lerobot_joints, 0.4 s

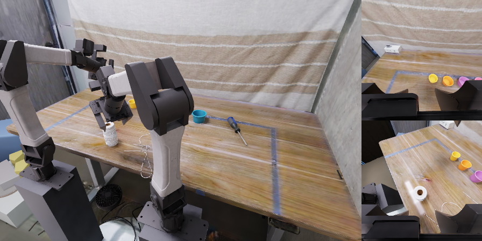R joints 57 87 65 -26 -1 -1, 206 78 124, 35 58 -74, 86 -51 0, 74. L joints 6 91 73 -12 0 0, 462 299 193, 87 10 -49, 11 -99 1, 74. Camera -293 -387 539, 80 30 -53, 35 -94 0
{"right_j1.pos": 57.4, "right_j2.pos": 86.9, "right_j3.pos": 65.4, "right_j4.pos": -26.1, "right_j5.pos": -1.1, "right_j6.pos": -1.1, "right_grip.pos": 100, "left_j1.pos": 5.7, "left_j2.pos": 90.7, "left_j3.pos": 73.1, "left_j4.pos": -12.0, "left_j5.pos": -0.4, "left_j6.pos": -0.4, "left_grip.pos": 100}

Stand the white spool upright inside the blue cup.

{"right_j1.pos": 58.0, "right_j2.pos": 89.6, "right_j3.pos": 68.1, "right_j4.pos": -24.3, "right_j5.pos": -0.3, "right_j6.pos": -0.3, "right_grip.pos": 100, "left_j1.pos": 5.7, "left_j2.pos": 90.7, "left_j3.pos": 73.1, "left_j4.pos": -12.0, "left_j5.pos": -0.4, "left_j6.pos": -0.4, "left_grip.pos": 100}
